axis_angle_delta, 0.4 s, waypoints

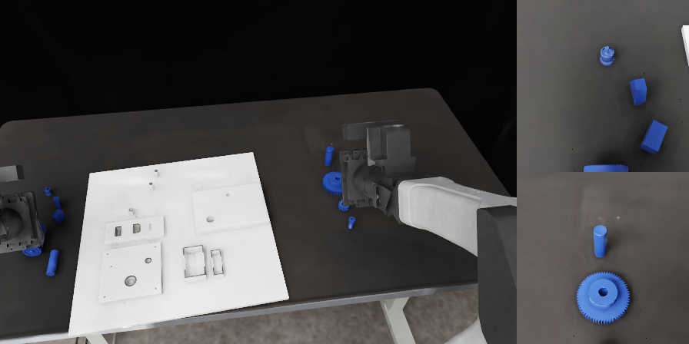R 376 -253 84, 78 0 -63, 0 -100 -1, 33. L 398 382 28, 71 3 -70, 5 -100 0, 30. Camera -117 0 707, 68 -9 -73, -14 -99 -1

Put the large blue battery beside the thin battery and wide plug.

right position: 0.0 0.0 0.0; rotation: -0.87 -0.11 -0.47 0.3; gripper: 3.4
left rotation: 0.28 -0.45 0.85 0.2; gripper: 5.2
